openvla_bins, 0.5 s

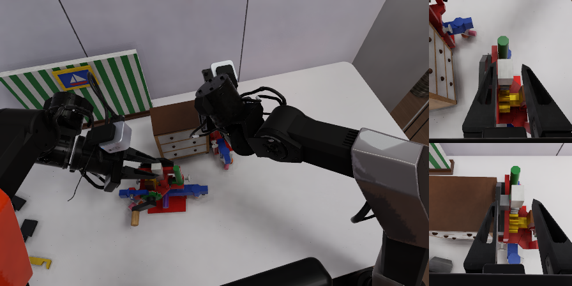R 6 -86 609, -23 -41 88, 97 -22 15, 32. L -120 51 549, 84 24 48, 5 85 -52, 23. Camera 663, 0 -52 -85

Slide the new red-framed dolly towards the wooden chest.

122 140 115 127 89 100 109 90 134 121 143 108 140 146
